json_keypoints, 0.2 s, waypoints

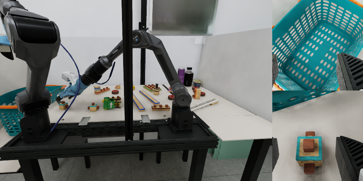R 191 264 60, 31 74 -60, 92 -40 -2, 58. L 194 424 278, 60 41 -68, 57 -82 0, 59. Camera -494 -54 318, 95 -8 -31, -9 -100 0
{"right": {"points": [153.7, 175.2, 131.6, 155.5, 279.7, 60.7, 227.3, 248.1, 59.3]}, "left": {"points": [121.6, 374.8, 359.8, 216.3, 392.0, 278.0, 171.8, 456.7, 277.9]}}

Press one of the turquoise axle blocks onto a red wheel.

{"right": {"points": [153.8, 180.6, 127.5, 157.2, 285.5, 56.9, 229.9, 252.3, 56.3]}, "left": {"points": [122.7, 376.2, 359.4, 217.8, 393.4, 278.0, 173.1, 458.5, 277.9]}}
